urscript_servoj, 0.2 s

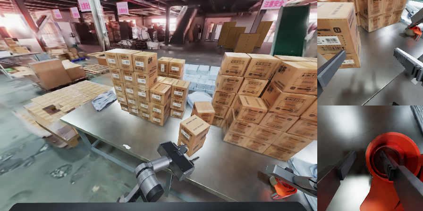R joints 95 -78 -40 -100 10 81 -8, 404 -680 52, 42 -33 -85, -64 -77 -1, 41. L joints -80 -121 154 -99 22 58 3, 459 -171 223, 50 -74 -46, -83 -56 1, 78. Torso joints 651. Base. Head 0 36. Camera 141 -1 754, 81 0 -58, 0 -100 0
servoj([1.6516, -1.3614, -0.7014, -1.7521, 0.1745, 1.4095, -0.1477]) # right
rq_move(142) # right
servoj([-1.4040, -2.1135, 2.6812, -1.7214, 0.3757, 1.0083, 0.0609]) # left
rq_move(40) # left
set_torso([0.651])
set_base([0.000, 0.000, 0.0000])
set_head([0.0000, 0.6277])

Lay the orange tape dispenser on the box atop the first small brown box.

servoj([1.6489, -1.3643, -0.7014, -1.7440, 0.1745, 1.3983, -0.1492]) # right
rq_move(141) # right
rq_move(44) # left
set_base([0.000, 0.000, 0.0002])
